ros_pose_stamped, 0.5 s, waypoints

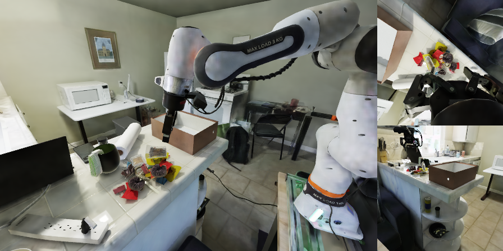R 568 299 206, 17 11 -98, -47 88 2, 87. Camera 262 676 471, 45 -79 -42, -86 -51 2
pose: {position: {x: 0.5678, y: 0.2989, z: 0.2057}, orientation: {x: -0.241, y: 0.965, z: 0.034, w: 0.096}}
gripper: {position: 0.0874}

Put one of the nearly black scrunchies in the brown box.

pose: {position: {x: 0.5864, y: 0.3151, z: 0.2096}, orientation: {x: -0.242, y: 0.964, z: 0.027, w: 0.106}}
